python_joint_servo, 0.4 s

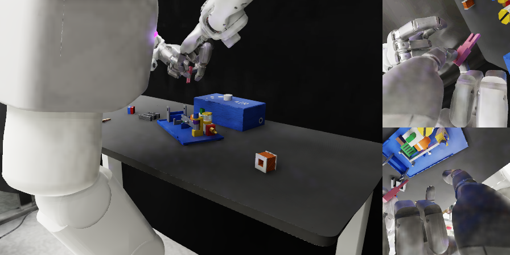R joints 131 -37 -59 115 -121 -19 12, 339 -64 202, 16 8 -98, -16 -98 -10, 27, tips -42 -81 195, -38 -114 195, -19 -80 97, 0 -82 92, 20 -87 81. L joints 97 -43 -35 94 -43 -5 18, 397 -3 215, -41 -81 -43, 91 -30 -29, 8, tips -38 92 190, -37 106 191, -17 78 100, 1 80 93, 21 82 84. Camera -416 -699 347, 73 62 -30, 65 -76 0
right.servo_j([2.281, -0.648, -1.023, 2.013, -2.117, -0.337, 0.214])
right.gripper.move(0.027)
right.move_thumb(-0.042, -0.081, 0.195)
right.move_index(-0.038, -0.114, 0.195)
right.move_middle(-0.019, -0.080, 0.097)
right.move_ring(0.000, -0.082, 0.092)
right.move_little(0.020, -0.087, 0.081)
left.servo_j([1.701, -0.753, -0.602, 1.645, -0.746, -0.085, 0.318])
left.gripper.move(0.008)
left.move_thumb(-0.038, 0.092, 0.190)
left.move_index(-0.037, 0.106, 0.191)
left.move_middle(-0.017, 0.078, 0.100)
left.move_ring(0.001, 0.080, 0.093)
left.move_little(0.021, 0.082, 0.084)

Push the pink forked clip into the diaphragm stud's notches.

right.gripper.move(0.029)
right.move_middle(-0.019, -0.080, 0.096)
right.move_little(0.020, -0.088, 0.081)
left.servo_j([1.633, -0.685, -0.644, 1.593, -0.889, -0.240, 0.331])
left.gripper.move(0.000)
